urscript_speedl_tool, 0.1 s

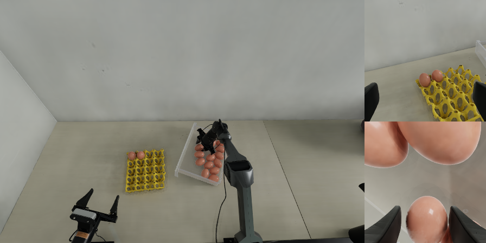R 136 930 562, -33 94 6, 46 22 -86, 48. L -287 753 223, 18 12 98, 97 13 -19, 99. Camera 968, 2 78 63, 100 -3 0

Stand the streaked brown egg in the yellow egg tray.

speedl(in_tool([0.000, 0.000, 0.000, -0.03, -0.02, -0.01]), a=5) # right
rq_move(144) # right
speedl(in_tool([0.000, 0.000, 0.000, 0.00, 0.00, 0.00]), a=5) # left
rq_move(0) # left
